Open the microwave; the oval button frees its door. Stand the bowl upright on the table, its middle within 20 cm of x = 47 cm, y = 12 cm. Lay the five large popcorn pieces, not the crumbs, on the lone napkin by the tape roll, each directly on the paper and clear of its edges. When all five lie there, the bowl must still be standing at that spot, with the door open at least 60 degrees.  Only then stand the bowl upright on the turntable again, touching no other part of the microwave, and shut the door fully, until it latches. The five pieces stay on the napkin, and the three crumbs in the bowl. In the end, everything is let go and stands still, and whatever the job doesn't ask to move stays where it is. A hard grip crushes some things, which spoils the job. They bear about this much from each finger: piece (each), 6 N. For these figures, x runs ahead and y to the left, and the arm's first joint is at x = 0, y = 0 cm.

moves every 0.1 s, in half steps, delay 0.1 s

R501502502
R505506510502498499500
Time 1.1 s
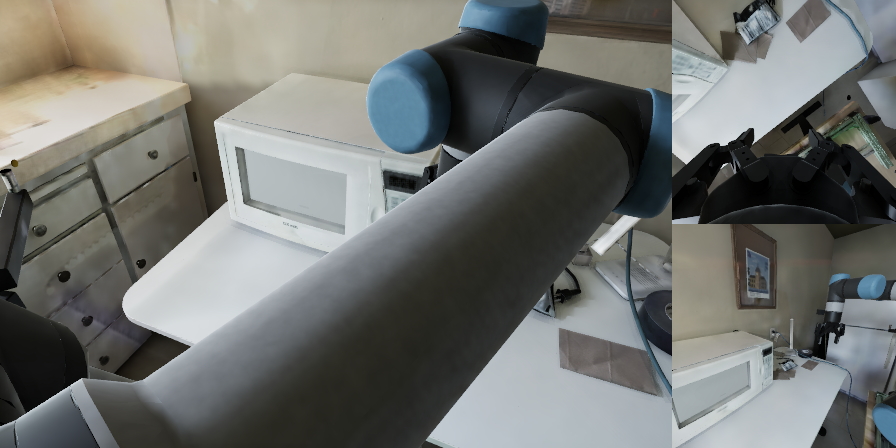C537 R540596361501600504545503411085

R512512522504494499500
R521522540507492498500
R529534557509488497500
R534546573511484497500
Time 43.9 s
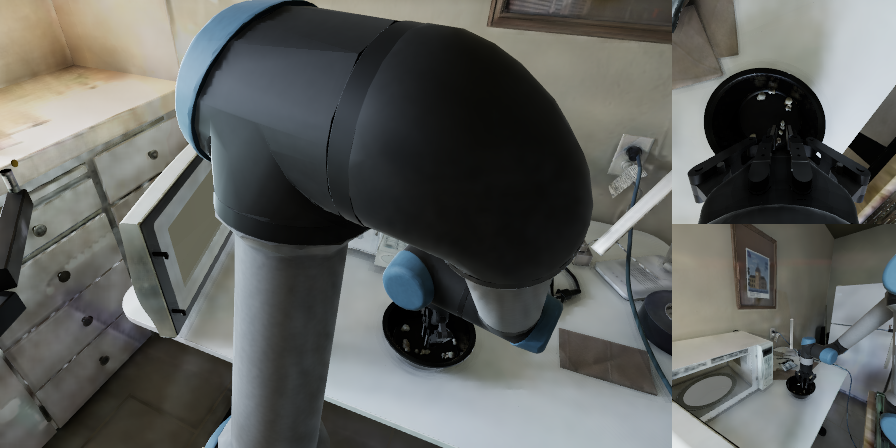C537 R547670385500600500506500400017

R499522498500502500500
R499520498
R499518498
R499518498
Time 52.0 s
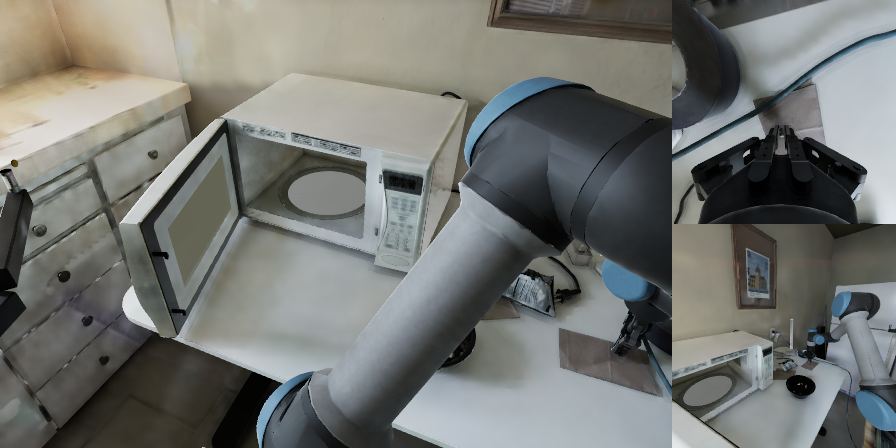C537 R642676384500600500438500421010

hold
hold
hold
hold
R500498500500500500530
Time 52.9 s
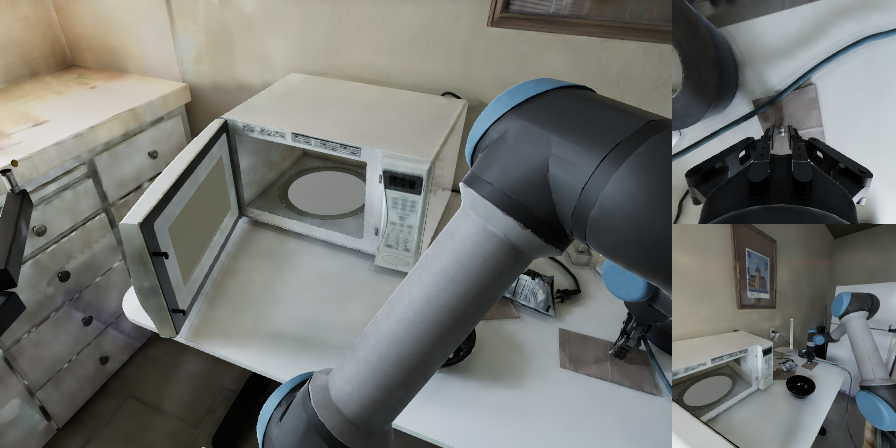C537 R642677384499600500438500421029

hold
hold
hold
hold
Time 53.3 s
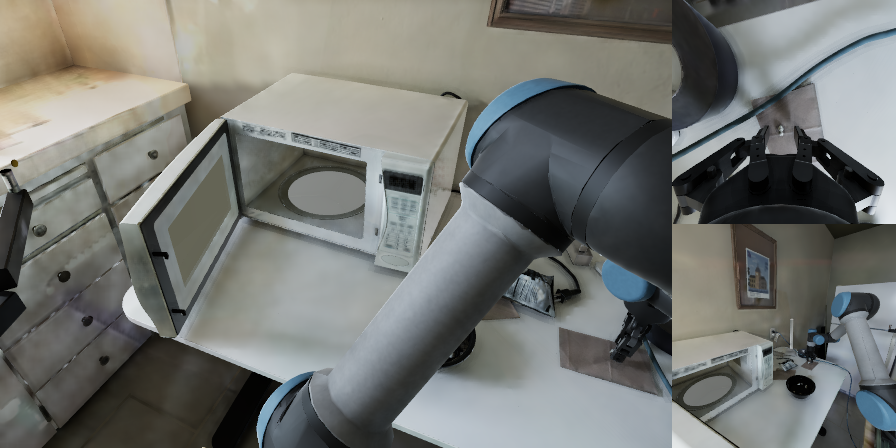C537 R642677384499600500438499421040

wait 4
R500474500
R500450500
R482428503
R463414505
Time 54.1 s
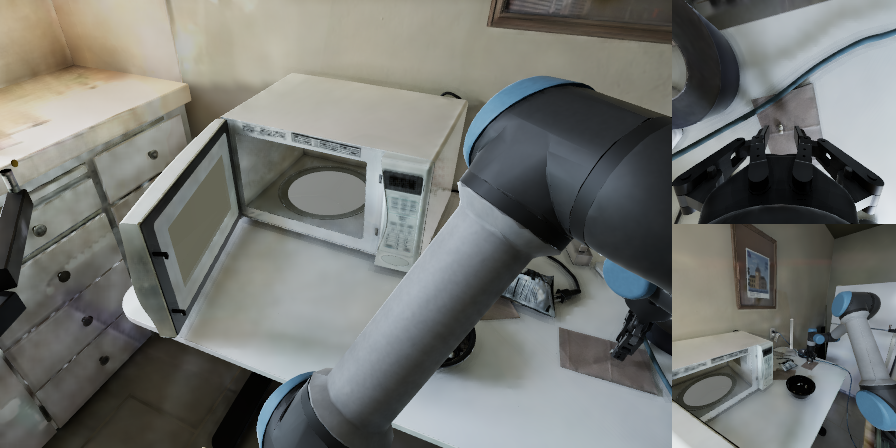C537 R642674384499600500438500421040

R465430506
R469452505
R480474504
R487488502
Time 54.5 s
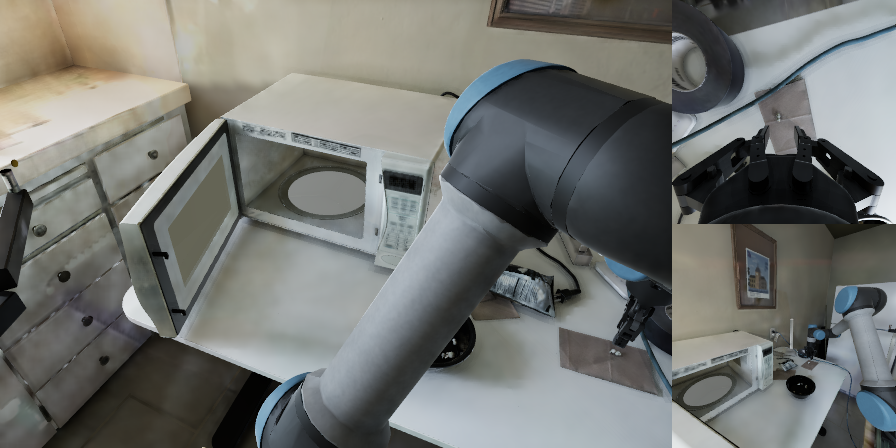C537 R639666384500600500438500421040

R491496501
R496500501
hold
hold
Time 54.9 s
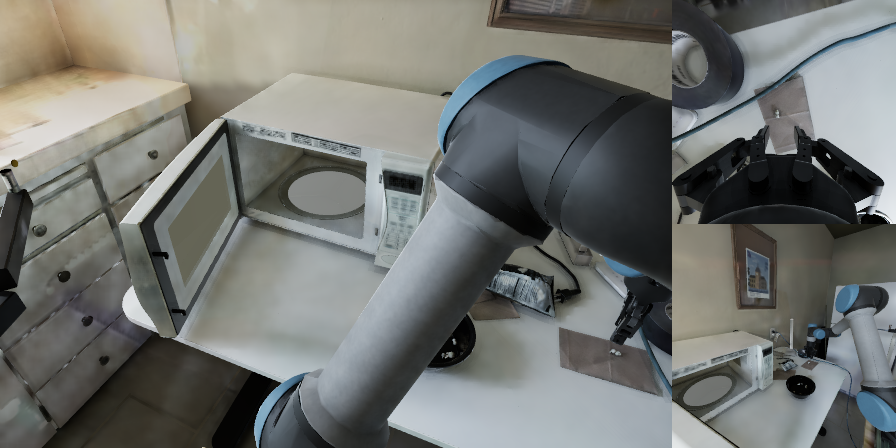C537 R637664385500600500438500421040

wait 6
R479502513
R420498542
R331494580500502500500
R231488608
R261488592
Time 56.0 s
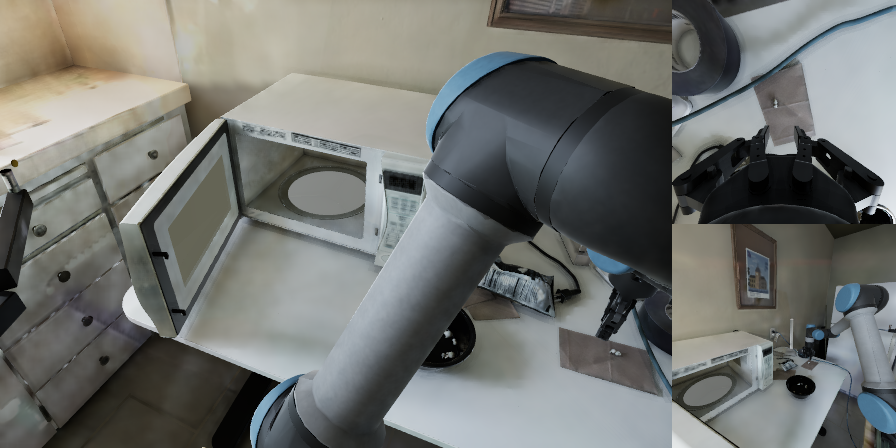C537 R629665389499600500438499421040

R197488589501504498500
R269490559
R211490548501506498500
R278492528
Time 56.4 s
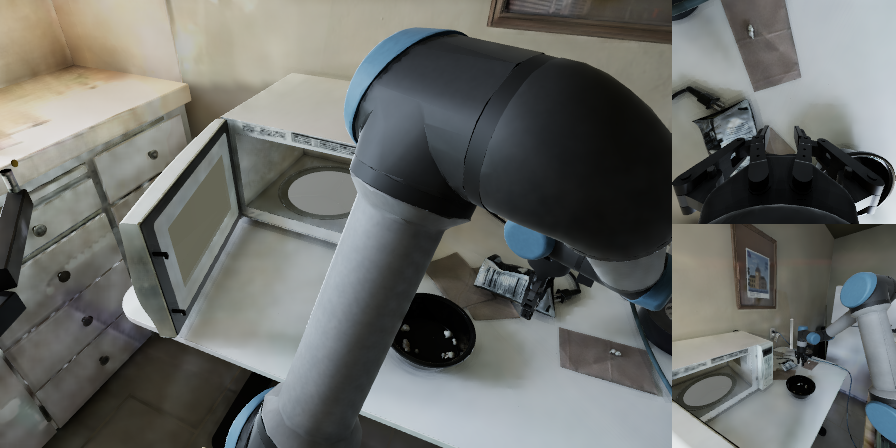C537 R596664400499600500437499422040

R229494511
R294494502
R264496484500504500500
R268498471
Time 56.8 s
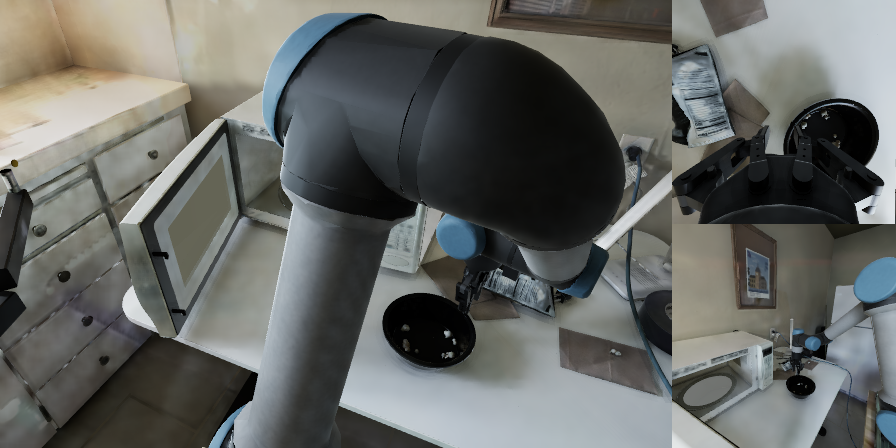C537 R567664403499600500436500423040

R297500467
R352500471
R408498480
R452498487
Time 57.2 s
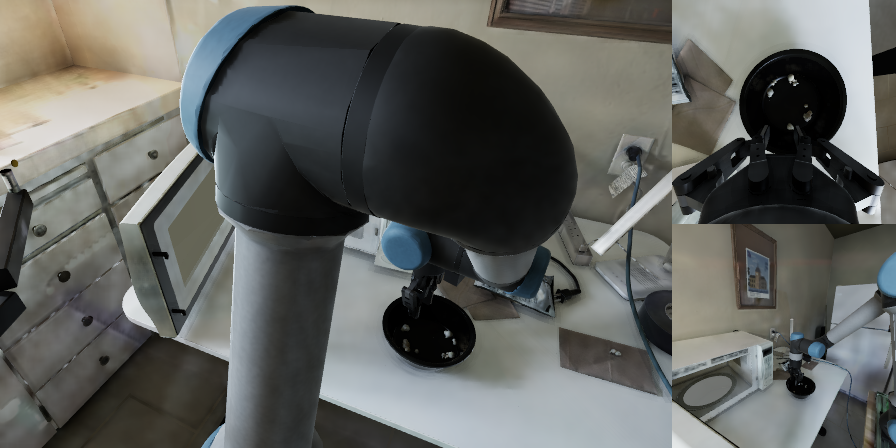C537 R543664400499600499435499424040

R476496495
R489496496
R494496498
R496496499
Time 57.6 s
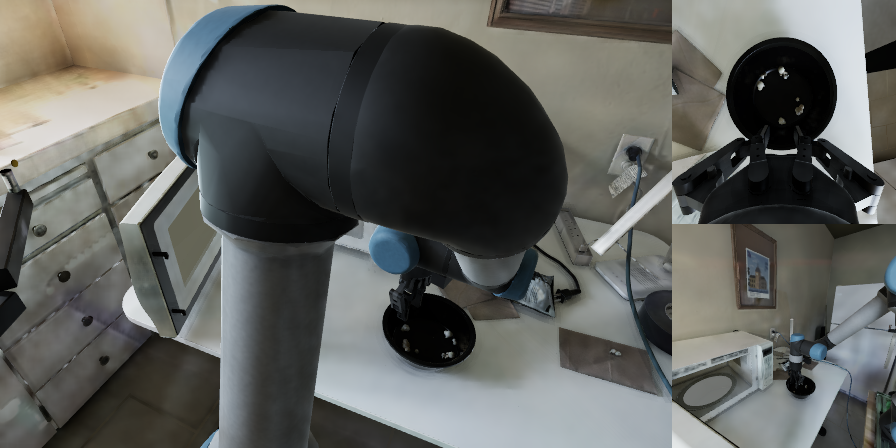C537 R538664399499600500435499424040

hold
hold
hold
hold
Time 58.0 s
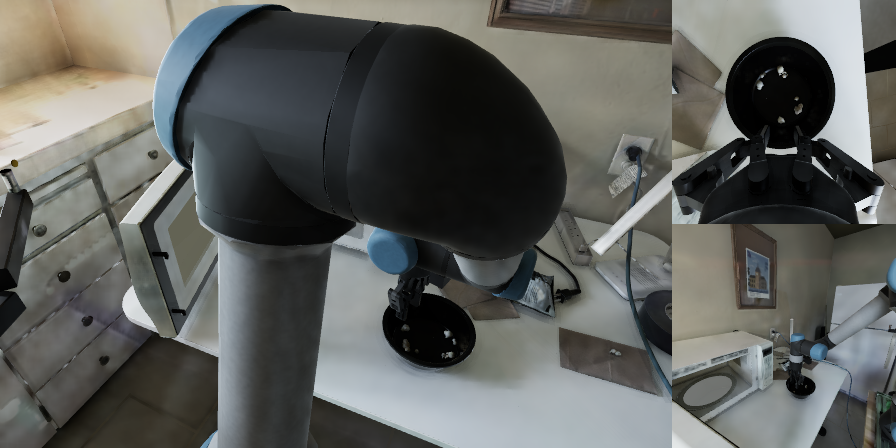C537 R538664399500600500435500424040

hold
hold
R502500501500500500495
R502500501500500500495
R502500501500500500495
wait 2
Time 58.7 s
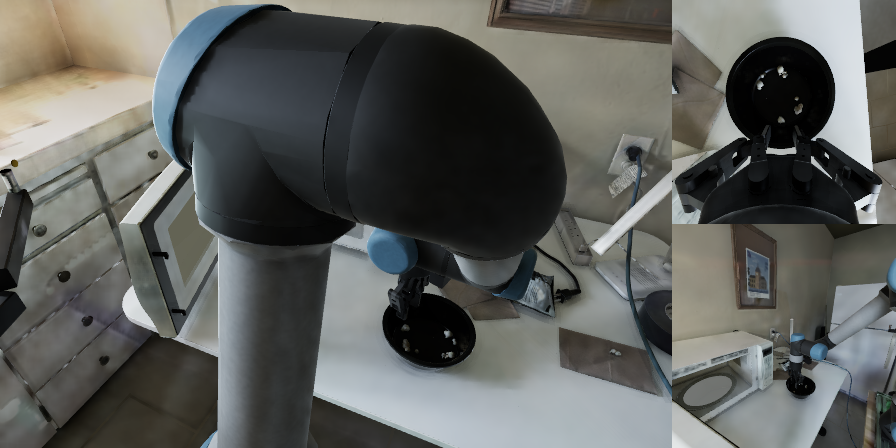C537 R538664399500600500435500424036

hold
hold
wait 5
R500502500500500500486
R500502500500500500486
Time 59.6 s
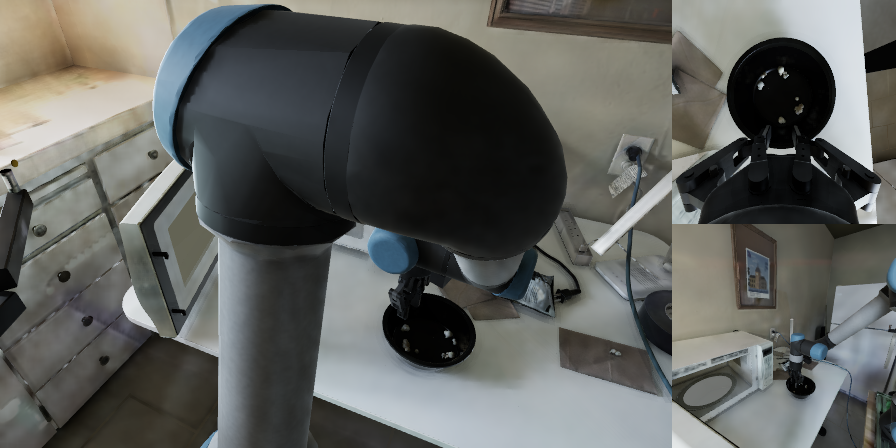C537 R538664399500600500435500424035

R500502500500500500486
hold
R500500500500500500495
hold
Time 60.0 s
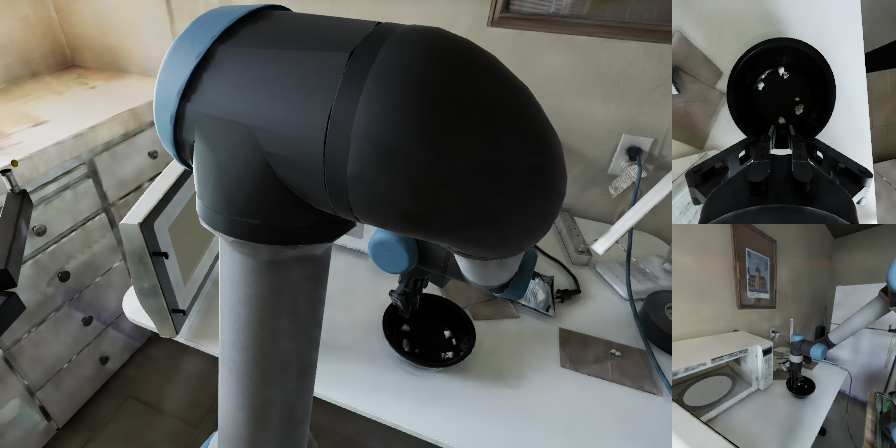C537 R538664399500600500435500424021

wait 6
R500512500
R500522500
R500530500
R499536498
R499536498
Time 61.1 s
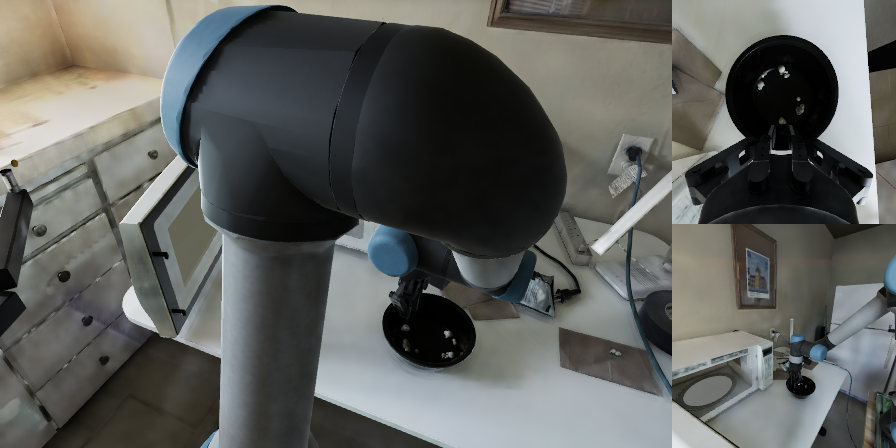C537 R538665399500600500435500424021

R499534498
R499530498
R499528498
R499526498
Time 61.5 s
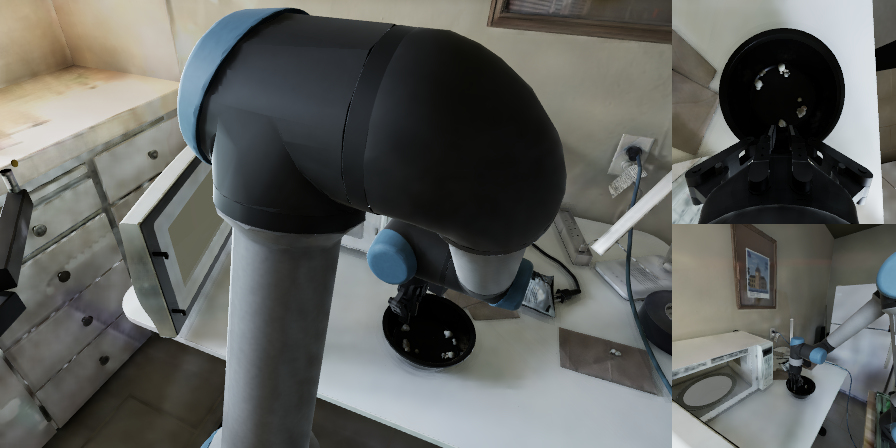C537 R538669399500600500435500424021

R499524498
R499522498
R499522498
R499520498
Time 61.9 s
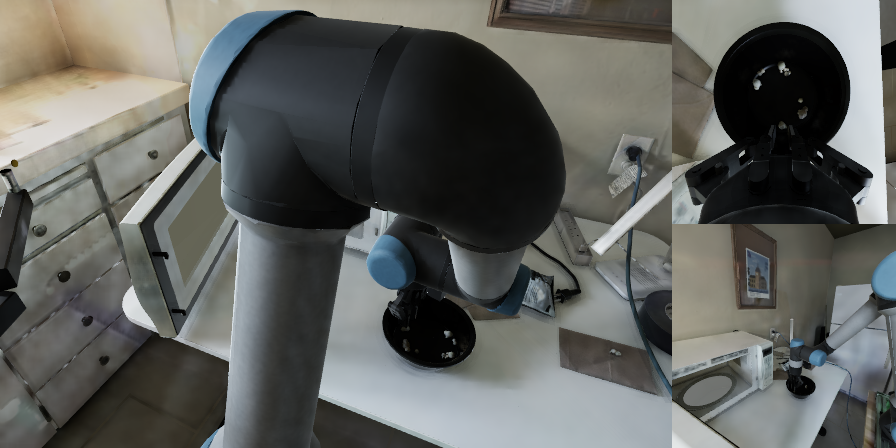C537 R538672399500600500435500424021

R499518498
R499516498
R499516498
R499514498
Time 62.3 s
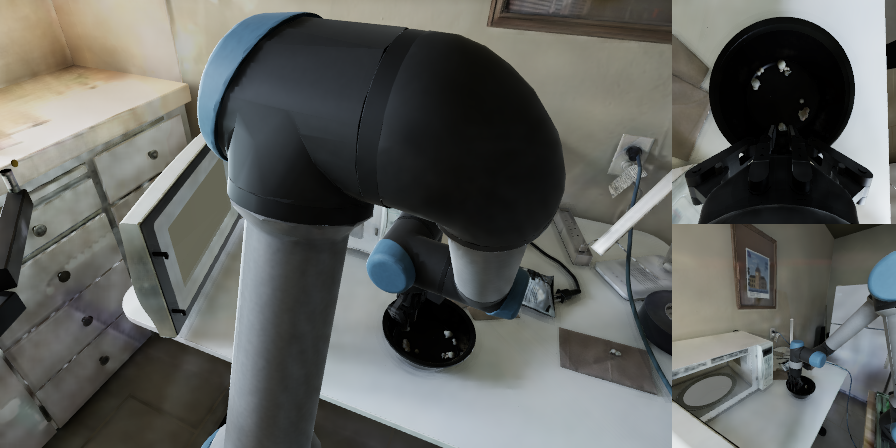C537 R538674399500600500435500424021

R499514498
R499512498
R499512498
R499512498
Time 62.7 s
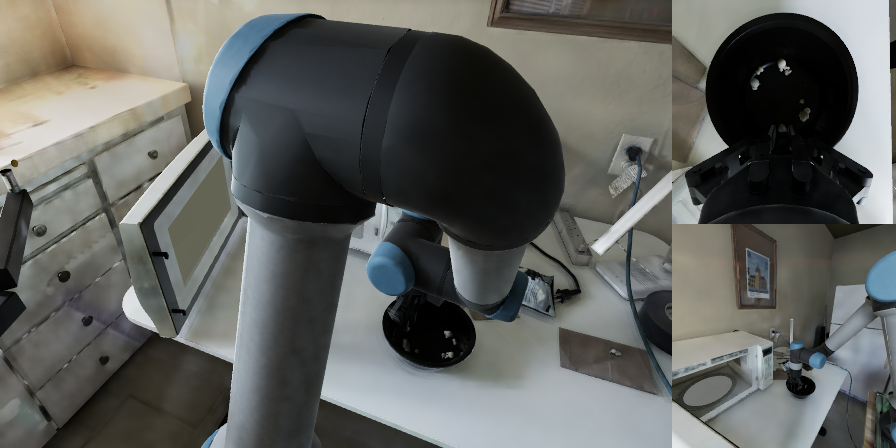C537 R538675399500600500435500424021

R499512498
R499512498
R499512498
R499510498
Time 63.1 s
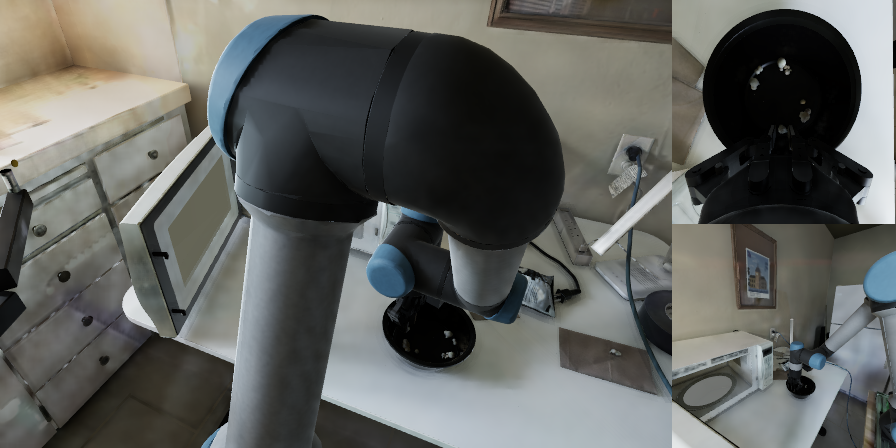C537 R538676399500600500435500424021

R499510498
R499510498
R499508498
R499508498
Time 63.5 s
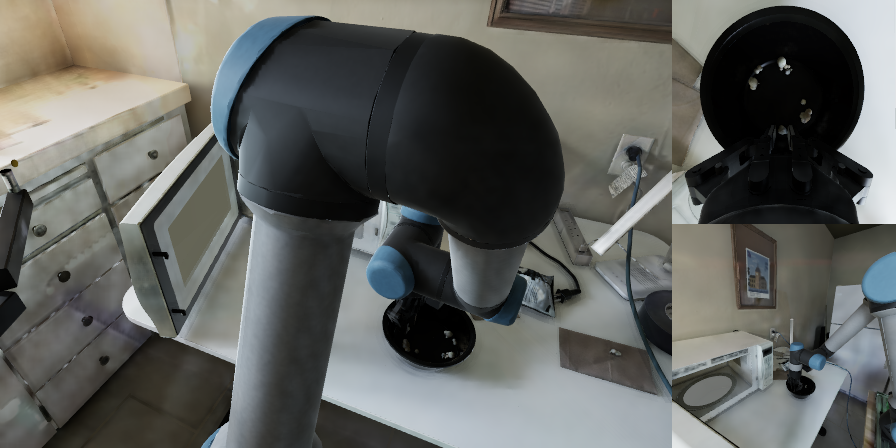C537 R538677399500600500435500424021

R499506498
R499504496
R499504498
hold
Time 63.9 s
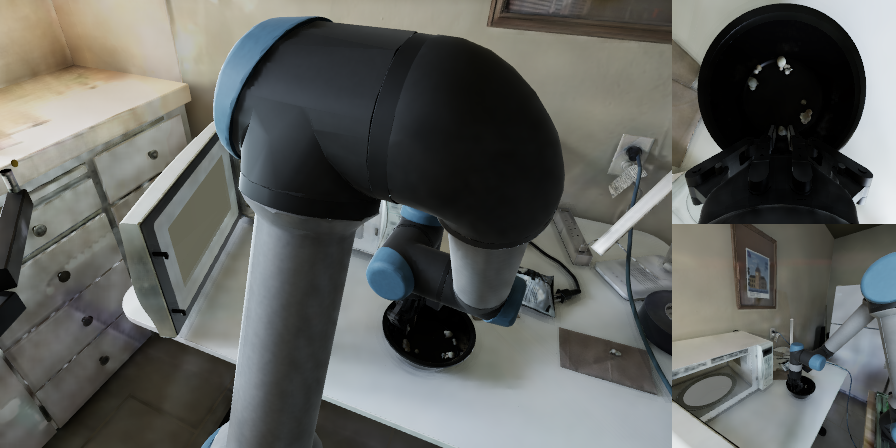C537 R538678399500600500435500424021

hold
hold
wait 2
R500498500500500500495
R500498500500500500495
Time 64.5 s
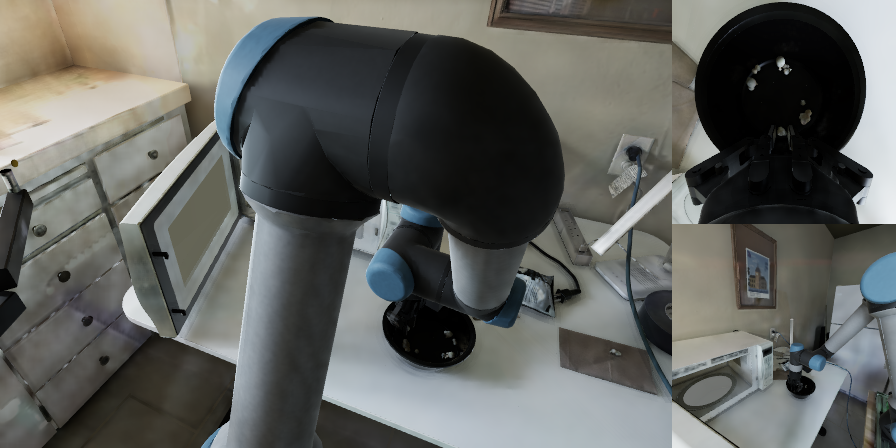C537 R538678399500600500435500424021

R500498500500500500495
hold
hold
hold
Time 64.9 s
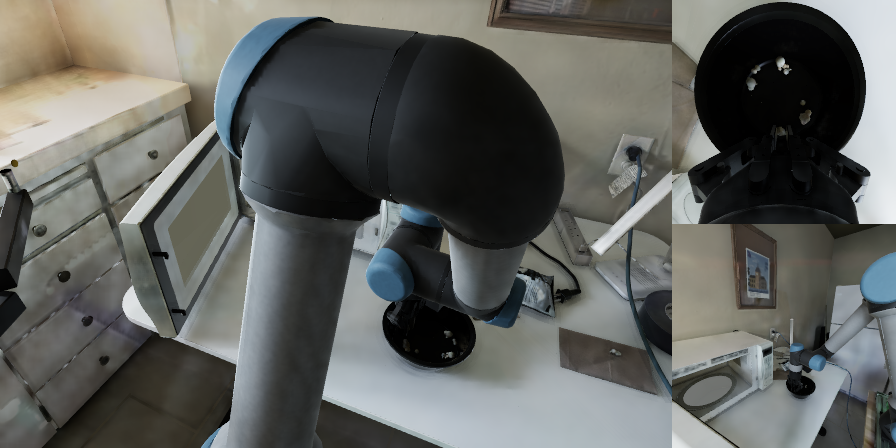C537 R538678399500600500435500424016

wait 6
R500476500
R500452500
R520430496
R540414491
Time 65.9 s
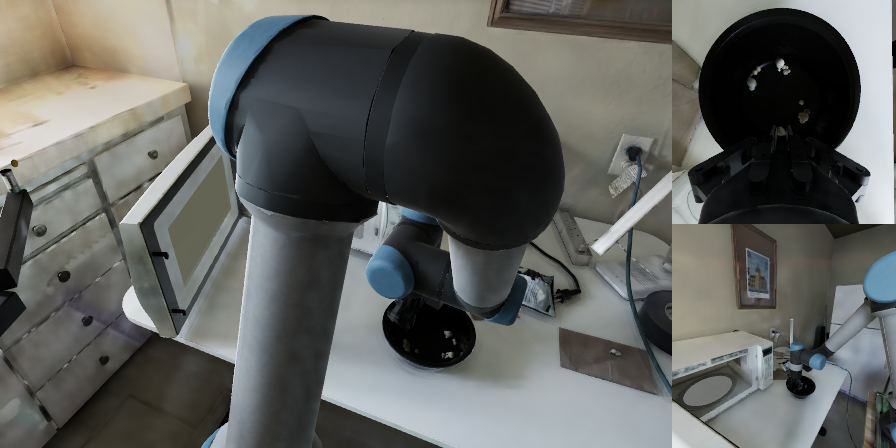C537 R538677399500600500435500424016

R559406487
R572402484
R559424487
R542448492
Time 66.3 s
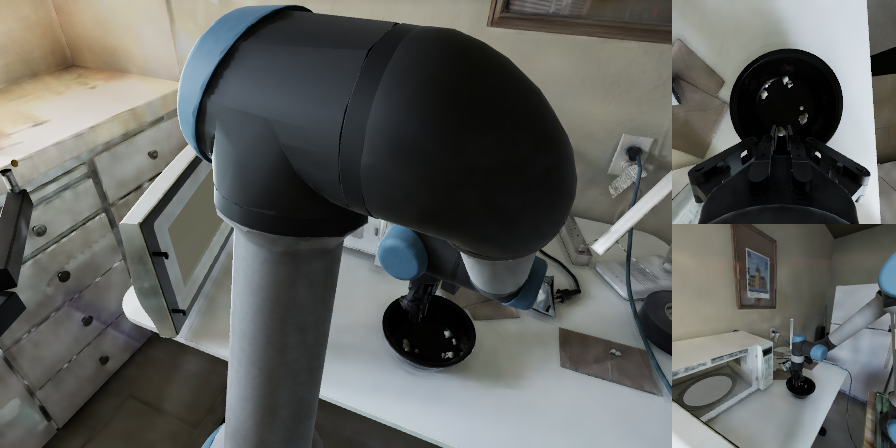C537 R544665397500600500435500424016

R525470495
R513486498
R506492500
R504496501
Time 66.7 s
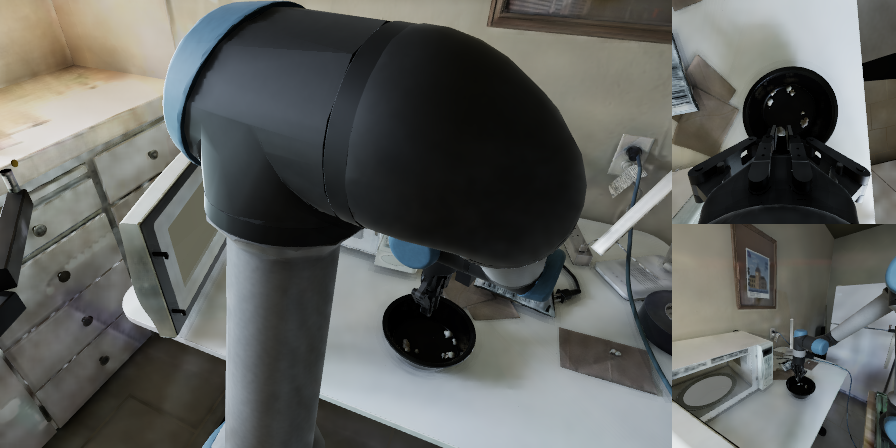C537 R548660397500600500435500424016

hold
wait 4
R522504503500502500500
R589512509500506500500
R686524509500510500500
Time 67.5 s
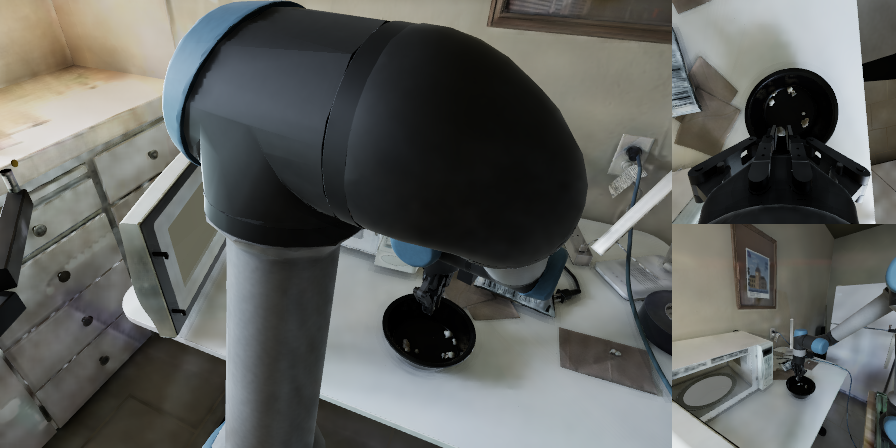C537 R549660397500600500434500424016

R791544493500516500500
R757540489500514500500
R819556455498518499500
R741546457498514499500
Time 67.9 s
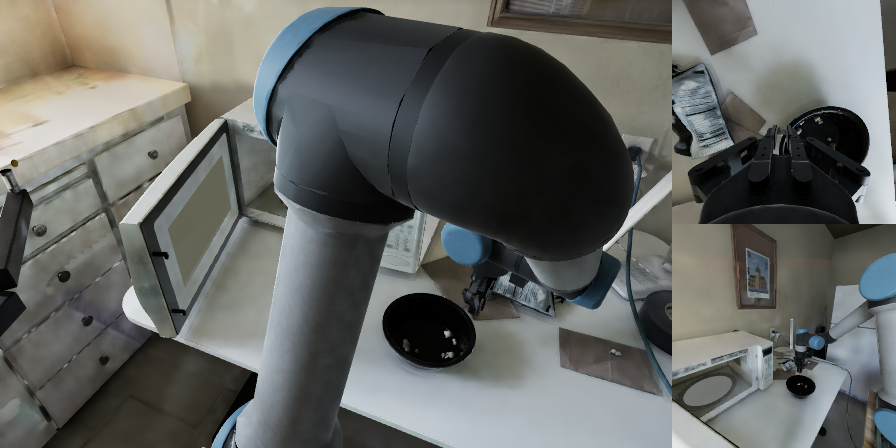C537 R576663397500600500431500428016

R790560419498516499500
R720550429500512500500
R754562396499514502500
R690550414499510502500
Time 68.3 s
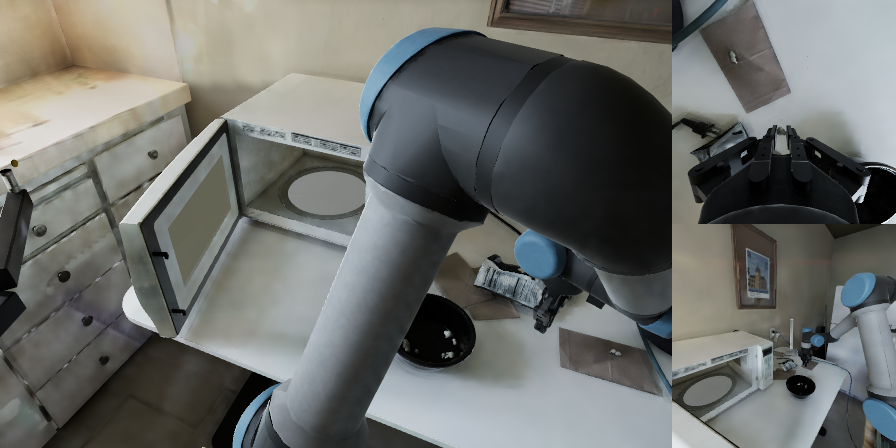C537 R608668391500600500426500432016

R699556396499512502500
R665550404499510502500
R619540426499506502500
R577530448
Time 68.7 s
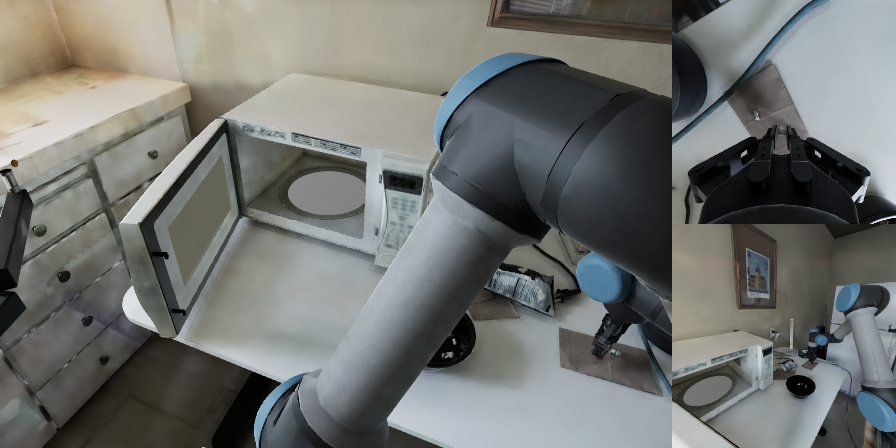C537 R632674379500600500423500436016

R540520471
R517514484
R506510494
R501510496
